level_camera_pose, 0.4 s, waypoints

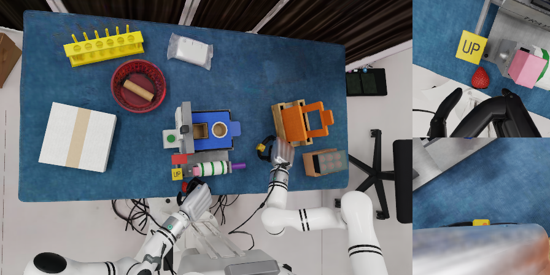R 448 921 27, -43 87 25, 52 1 86, 23, tips -10 98 116, -28 118 145, -26 72 85, -38 80 64, -56 81 57. L 176 889 -114, 1 100 -1, 91 0 42, 55, tips 27 89 121, 48 139 139, 41 79 83, 54 82 67, 68 86 54. Camera 949, 25 97 6, 97 -25 0
R612730257457587525552501586023t500500500i500500500m500500500r500500500l500500500 L544722222501600499591500542055t500500500i500500500m500500500r500500500l500500500

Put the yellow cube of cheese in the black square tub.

R597712258453587515528499596000 L544722222501600499591499542053
